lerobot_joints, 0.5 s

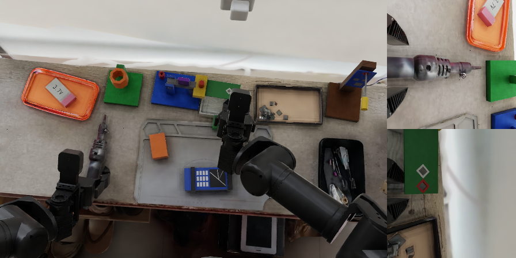R joints -32 -15 65 -72 -70 9 -55, 529 -55 27, 72 -8 -69, -12 -99 -1, 20. L joints -59 74 -121 -111 85 -10 34, 337 321 24, 57 -8 -82, -13 -99 0, 61. Camera 155 48 1155, 26 1 -97, 4 -100 0
{"right_j1.pos": -32.1, "right_j2.pos": -14.8, "right_j3.pos": 65.3, "right_j4.pos": -72.4, "right_j5.pos": -69.9, "right_j6.pos": 8.9, "right_j7.pos": -54.9, "right_grip.pos": 21, "left_j1.pos": -59.0, "left_j2.pos": 74.2, "left_j3.pos": -121.1, "left_j4.pos": -111.4, "left_j5.pos": 84.5, "left_j6.pos": -9.8, "left_j7.pos": 33.5, "left_grip.pos": 65}

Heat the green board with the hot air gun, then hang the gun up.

{"right_j1.pos": -27.9, "right_j2.pos": -24.0, "right_j3.pos": 67.1, "right_j4.pos": -90.1, "right_j5.pos": -68.5, "right_j6.pos": 9.8, "right_j7.pos": -59.7, "right_grip.pos": 23, "left_j1.pos": -59.2, "left_j2.pos": 74.1, "left_j3.pos": -121.0, "left_j4.pos": -111.5, "left_j5.pos": 85.2, "left_j6.pos": -9.1, "left_j7.pos": 33.5, "left_grip.pos": 22}
